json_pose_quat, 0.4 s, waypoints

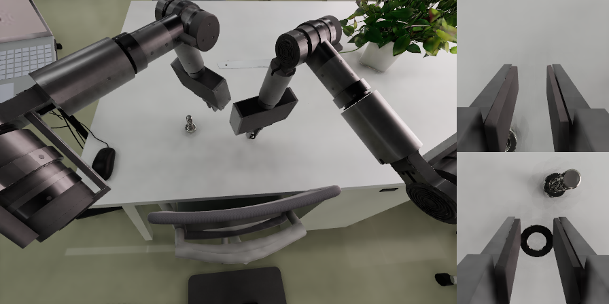R 571 -33 67, 17 5 -98, 31 -95 1, 18. L 668 79 86, 19 -24 -95, -73 -68 2, 15. Camera 207 97 560, 52 -9 -85, -10 -99 5
{"right": {"position": [0.571, -0.033, 0.067], "rotation": [0.010, -0.984, -0.157, -0.088], "gripper": 0.018}, "left": {"position": [0.668, 0.079, 0.086], "rotation": [0.072, 0.907, -0.392, 0.134], "gripper": 0.015}}

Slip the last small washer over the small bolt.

{"right": {"position": [0.571, -0.033, 0.092], "rotation": [0.013, -0.984, -0.157, -0.087], "gripper": 0.014}, "left": {"position": [0.669, 0.080, 0.086], "rotation": [0.072, 0.907, -0.393, 0.134], "gripper": 0.014}}
